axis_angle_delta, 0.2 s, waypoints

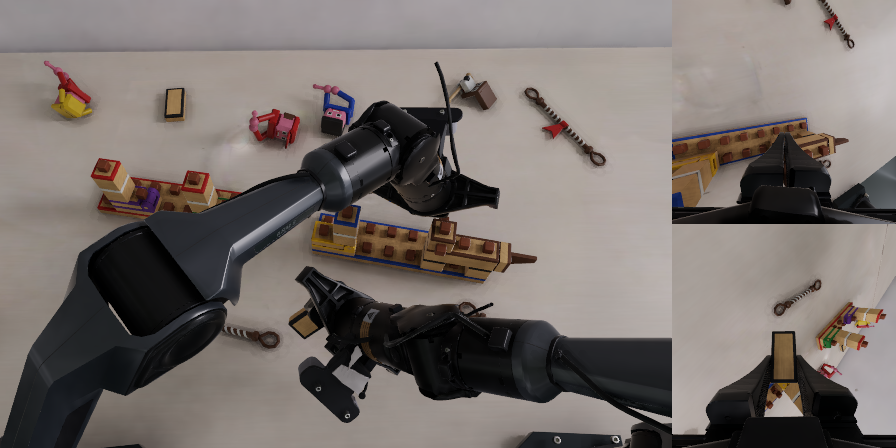R 194 17 92, 41 45 -79, 48 63 61, 31. L 334 -139 108, 19 -37 -91, -33 -90 30, 0. Camera -4 8 698, 47 -1 -88, -2 -100 0

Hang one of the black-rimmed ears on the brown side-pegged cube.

right position: 1.8 -5.3 0.7; rotation: -0.81 -0.59 0.08 18.1; gripper: 0.0
left position: 0.0 0.1 0.0; rotation: -0.87 -0.48 0.14 0.4
